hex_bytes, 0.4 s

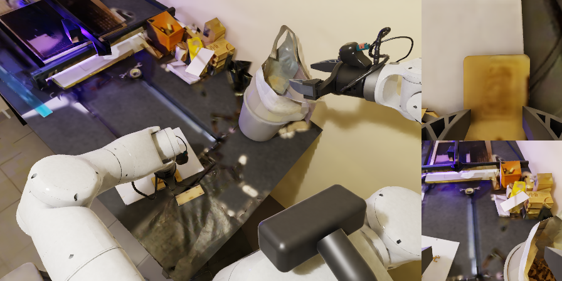R 313 478 478, -54 58 60, 74 1 67, 89. L 5 927 371, 12 99 6, 44 0 -90, 49. Camera 940, 14 86 49, 99 -17 0

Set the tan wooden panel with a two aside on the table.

80080080080080080001D7998FC6867F47EF7D2870
